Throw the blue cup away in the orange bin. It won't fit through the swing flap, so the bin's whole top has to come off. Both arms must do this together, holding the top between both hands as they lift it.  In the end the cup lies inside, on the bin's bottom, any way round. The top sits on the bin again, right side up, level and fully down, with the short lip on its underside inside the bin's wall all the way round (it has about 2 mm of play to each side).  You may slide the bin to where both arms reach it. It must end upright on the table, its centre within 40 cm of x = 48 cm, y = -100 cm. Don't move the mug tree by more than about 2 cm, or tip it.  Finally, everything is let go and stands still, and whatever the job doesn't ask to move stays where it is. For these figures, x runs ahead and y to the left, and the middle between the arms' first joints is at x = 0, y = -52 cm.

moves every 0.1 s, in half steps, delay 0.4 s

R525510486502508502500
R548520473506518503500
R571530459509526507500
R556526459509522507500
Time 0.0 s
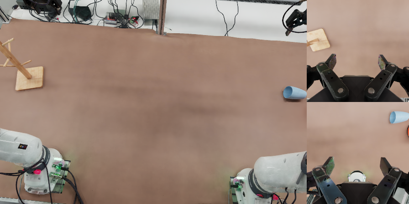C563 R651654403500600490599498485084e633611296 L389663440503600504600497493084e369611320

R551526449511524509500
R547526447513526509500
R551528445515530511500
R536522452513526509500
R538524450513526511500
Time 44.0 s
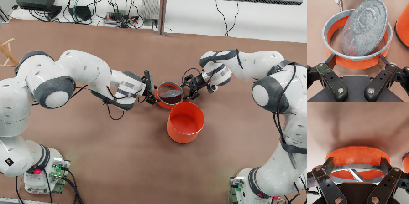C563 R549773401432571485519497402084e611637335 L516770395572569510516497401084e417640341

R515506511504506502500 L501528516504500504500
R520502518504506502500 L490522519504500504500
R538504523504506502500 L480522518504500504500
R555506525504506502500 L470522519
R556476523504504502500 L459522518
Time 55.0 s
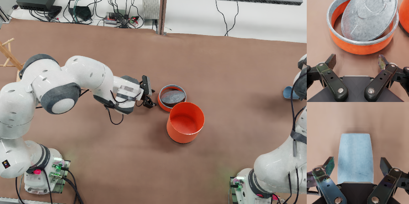C563 R728771404498600499490499401084e653642337 L511776394570570511516500401084e420641338

R513516509
R513516509
R513516509
R511514507
R509512505
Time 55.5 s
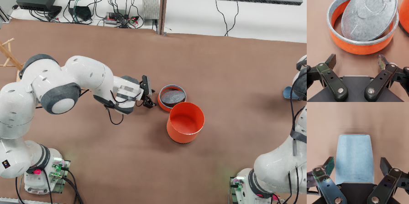C563 R728773403498600498490498401084e653643338 L511776394570570511516500401084e420641338

R507506505
R502502504
hold
hold
R498496498
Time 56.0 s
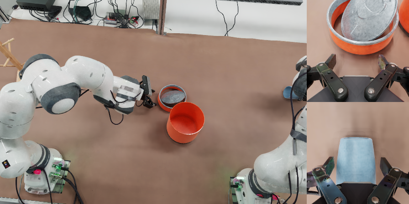C563 R730775404499600499491499400084e654644339 L511776394570570511516500401084e420641338

R498498498
R498498496
R498498496
R498498496
R498498496
R498498496
R498498496500500500460
R498498496500500500460
R498498496500500500460
R498498496500500500460
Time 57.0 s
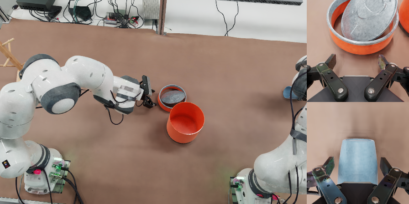C563 R730775405499600499491499400084e654645339 L511776394570570511516500401084e420641338

R498498496500500500460
R498498496500500500460
R498498498
R498498498
R498498498
